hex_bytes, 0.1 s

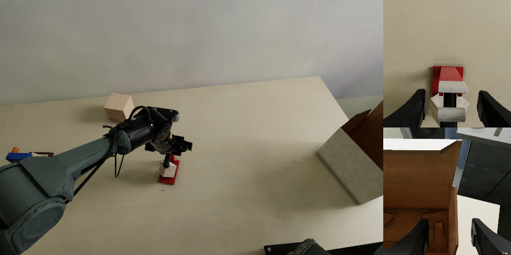R 569 511 214, 61 75 25, 38 1 -92, 45. L -73 603 336, 5 96 26, 98 0 -18, 51. Camera 723, 0 82 57, 100 0 0

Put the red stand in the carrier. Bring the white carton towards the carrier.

7FD80683B8008008008BB7FB8038288008008007BF
